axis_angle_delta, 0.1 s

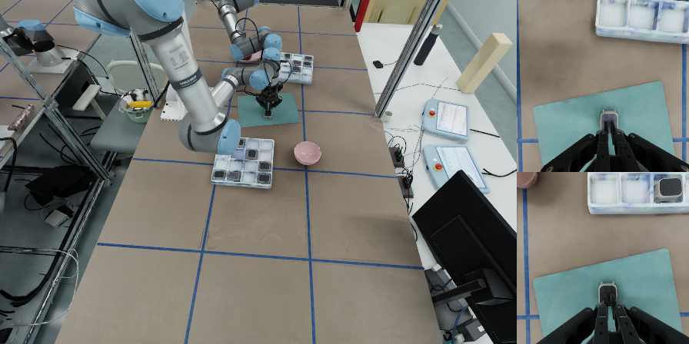R 411 -63 38, -1 0 -100, -100 2 1, 10. L 415 42 37, 0 0 -100, 100 -1 0, 9. Camera 408 -1126 995, -2 57 -82, 100 6 2

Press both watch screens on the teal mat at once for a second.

right position: 0.1 -0.1 0.1; rotation: 0.83 -0.55 0.13 0.2; gripper: 0.0
left position: 0.2 0.2 0.0; rotation: 0.75 -0.36 0.56 0.1; gripper: 0.0
